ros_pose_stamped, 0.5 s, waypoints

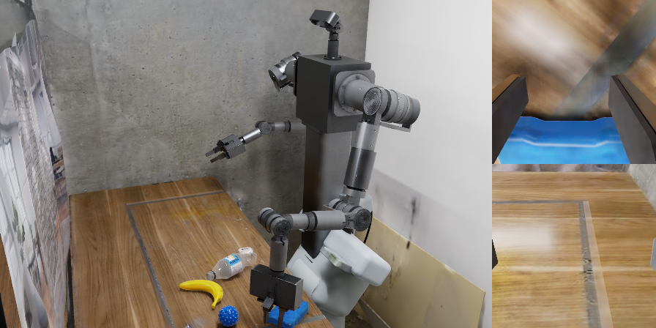R 372 -433 202, 92 -3 -39, -3 -100 1, 80. L 488 590 36, 8 6 -100, 59 -81 0, 41. Camera 996 1732 989, -33 -88 -34, -94 35 0
right_pose: {position: {x: 0.3721, y: -0.4332, z: 0.2017}, orientation: {x: 0.832, y: -0.009, z: 0.554, w: 0.014}}
right_gripper: {position: 0.0799}
left_pose: {position: {x: 0.4879, y: 0.5900, z: 0.0361}, orientation: {x: -0.950, y: -0.308, z: -0.048, w: 0.015}}
left_gripper: {position: 0.0408}

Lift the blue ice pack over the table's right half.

right_pose: {position: {x: 0.3722, y: -0.4333, z: 0.2018}, orientation: {x: 0.833, y: -0.009, z: 0.554, w: 0.013}}
left_pose: {position: {x: 0.4806, y: 0.5849, z: 0.0212}, orientation: {x: -0.953, y: -0.301, z: -0.042, w: 0.012}}
left_gripper: {position: 0.0404}
